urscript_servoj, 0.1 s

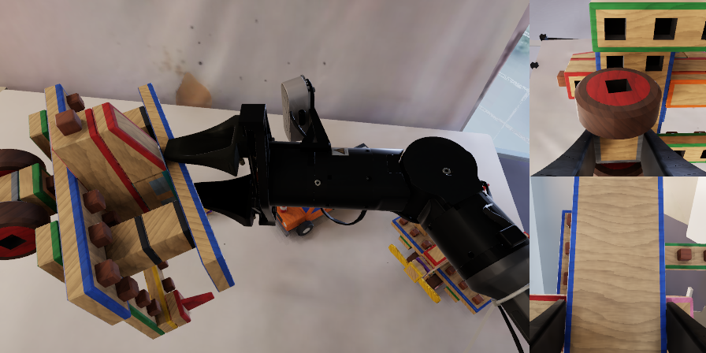R joints 35 83 -82 84 60 5, 204 64 462, -4 100 -8, 4 -8 -100, 63. L joints -55 20 -57 19 37 74, 118 200 495, 72 -68 7, 3 -7 -100, 31. Camera 2 -36 733, 60 8 -79, 13 -99 0
servoj([0.6156, 1.4500, -1.4279, 1.4674, 1.0547, 0.0821]) # right
rq_move(94) # right
servoj([-0.9620, 0.3474, -0.9962, 0.3316, 0.6528, 1.2835]) # left
rq_move(176) # left

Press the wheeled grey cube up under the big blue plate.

servoj([0.6156, 1.4500, -1.4281, 1.4674, 1.0536, 0.0821]) # right
rq_move(197) # right
servoj([-0.9798, 0.3511, -0.9974, 0.3711, 0.6574, 1.2537]) # left
rq_move(255) # left
